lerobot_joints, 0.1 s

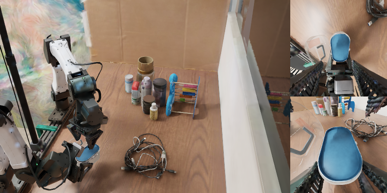R joints 13 88 7 42 -46 -29, 225 -79 60, 39 81 -45, 90 -44 -1, 56. L joints -48 111 97 -72 9 -112, 231 -54 150, -7 -13 -99, 89 -46 0, 65. Camera 579 -765 914, -13 80 -59, 99 17 0
{"right_j1.pos": 12.9, "right_j2.pos": 87.7, "right_j3.pos": 6.7, "right_j4.pos": 42.5, "right_j5.pos": -45.6, "right_j6.pos": -28.5, "right_grip.pos": 61, "left_j1.pos": -47.9, "left_j2.pos": 111.5, "left_j3.pos": 96.8, "left_j4.pos": -72.0, "left_j5.pos": 8.5, "left_j6.pos": -112.2, "left_grip.pos": 70}

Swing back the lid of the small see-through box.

{"right_j1.pos": 12.9, "right_j2.pos": 87.7, "right_j3.pos": 6.7, "right_j4.pos": 42.5, "right_j5.pos": -45.6, "right_j6.pos": -28.5, "right_grip.pos": 49, "left_j1.pos": -47.4, "left_j2.pos": 112.2, "left_j3.pos": 95.7, "left_j4.pos": -71.4, "left_j5.pos": 6.1, "left_j6.pos": -112.5, "left_grip.pos": 69}
